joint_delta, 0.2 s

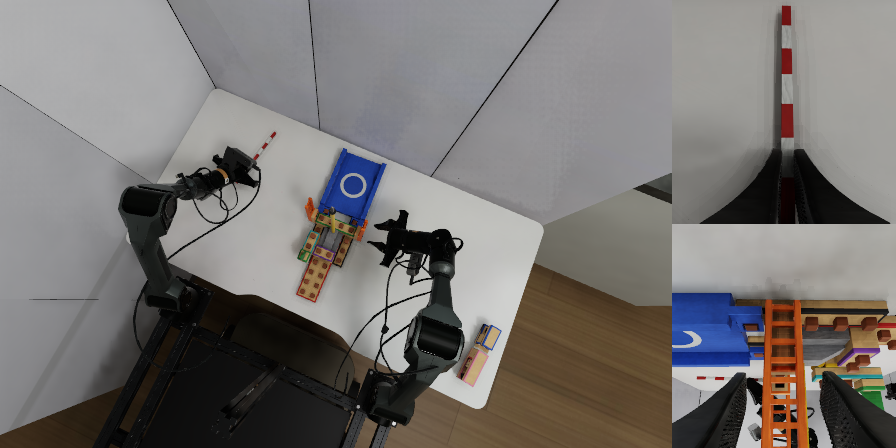R joints 5 121 -80 50 62 66, 387 -113 105, -4 69 -72, -100 -5 1, 44. L joints 13 123 -51 43 -28 -24, 453 356 14, 70 -12 -70, -16 -99 1, 7. Camera 153 -96 1151, 20 10 -97, 42 -91 0

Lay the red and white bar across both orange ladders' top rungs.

R500500500500500500501 L500500500498500500493
